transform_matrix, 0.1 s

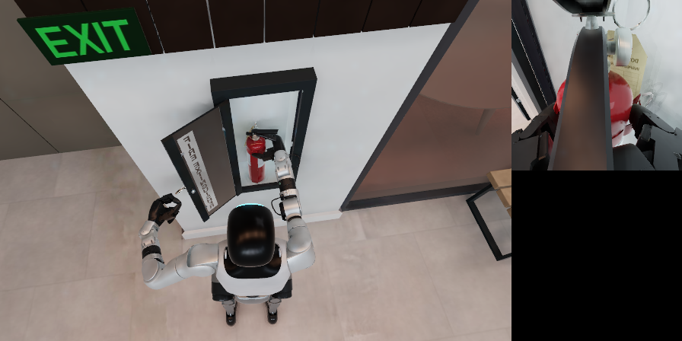R 467 -20 949, 22 93 -28, 97 -24 -1, 74, tips -16 42 135, -18 128 129, -48 46 59. L 236 265 919, 16 -97 16, 99 16 -2, 0, tips -1 80 121, 1 86 128, 45 45 60. Camera -199 -20 1946, 48 1 -87, -2 -100 -2
right matrix: 0.073 0.972 0.224 0.467 0.271 -0.235 0.934 -0.020 0.960 -0.008 -0.280 0.949; gripper: 0.074; thumb: -0.016 0.042 0.135; index: -0.018 0.128 0.129; middle: -0.048 0.046 0.059
left matrix: 0.008 0.987 0.162 0.236 -0.161 0.161 -0.974 0.265 -0.987 -0.018 0.160 0.919; gripper: 0.000; thumb: -0.001 0.080 0.121; index: 0.001 0.086 0.128; middle: 0.045 0.045 0.060

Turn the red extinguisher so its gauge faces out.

right matrix: 0.065 0.976 0.208 0.466 0.265 -0.217 0.939 -0.020 0.962 -0.006 -0.273 0.948; gripper: 0.094; thumb: -0.017 0.037 0.134; index: -0.019 0.131 0.129
left matrix: 0.009 0.987 0.162 0.236 -0.159 0.161 -0.974 0.265 -0.987 -0.017 0.158 0.919
